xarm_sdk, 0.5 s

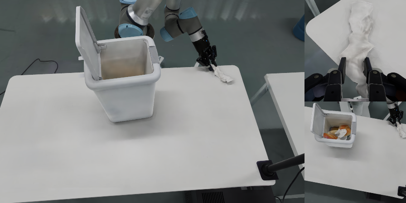R 60 494 17, 23 69 -68, 95 -32 0, 31. Camera 797 476 864, -43 -19 -88, -42 91 1
arm.set_servo_cartesian([60.1, 494.3, 16.7, 179.7, -47.0, 71.7])
arm.set_gripper_position(299)

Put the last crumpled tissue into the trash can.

arm.set_servo_cartesian([60.7, 494.0, 39.6, 179.7, -47.0, 71.7])
arm.set_gripper_position(0)
